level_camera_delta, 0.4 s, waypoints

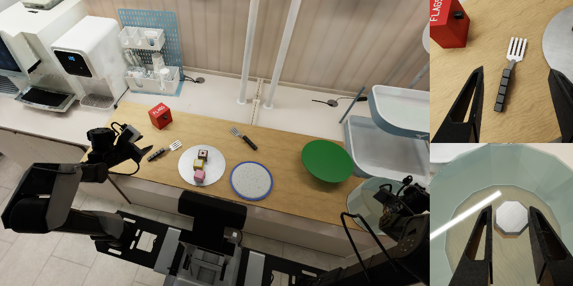R 610 729 291, 62 57 55, 66 0 -75, 26. L -253 664 475, 44 50 75, 77 22 -60, 48. Camera 904, 0 82 58, 100 0 0

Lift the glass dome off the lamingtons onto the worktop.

R500500500500500500524 L497523511497505498499
